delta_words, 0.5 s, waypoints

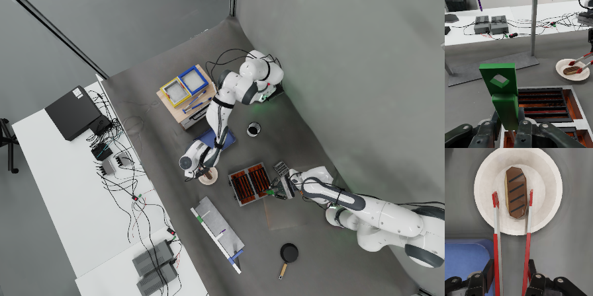R -160 1401 136, 7 99 9, -82 11 -57, 43. L 278 1244 -52, -74 60 -30, -37 1 93, 20. Camera 1479, 0 99 17, 100 0 0

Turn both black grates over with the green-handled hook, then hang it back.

R right 1 down 1 away 1 tipaway 0 close 1 L left 76 down 1 away 34 tipright 2 close 20
